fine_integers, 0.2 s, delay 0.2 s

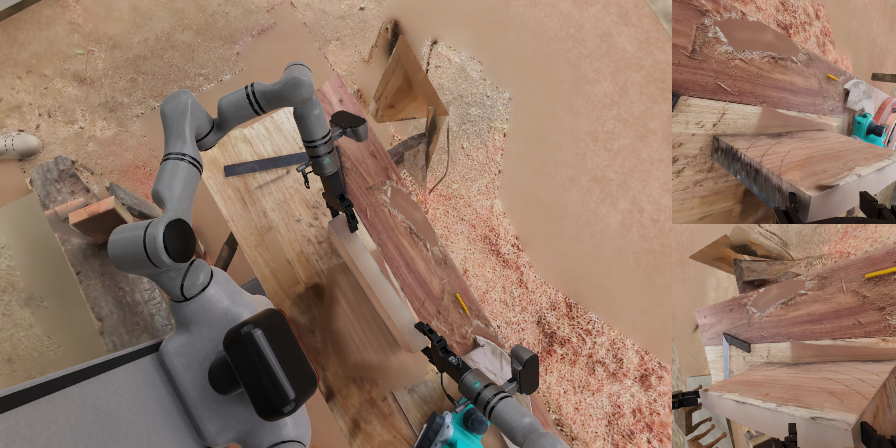R 317 -153 247, -18 63 -76, -15 -78 -61, 64. L 296 152 230, -10 -72 -69, 23 -69 69, 64. Camera 216 41 1247, 6 11 -99, 87 -49 0
31699,-15292,24698,-24470,1080,2903,6420,29606,15190,22972,23321,2192,-2340,6420

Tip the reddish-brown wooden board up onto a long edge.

31819,-13689,25954,-23960,848,2812,6420,29929,13755,24411,22855,1967,-2289,6420
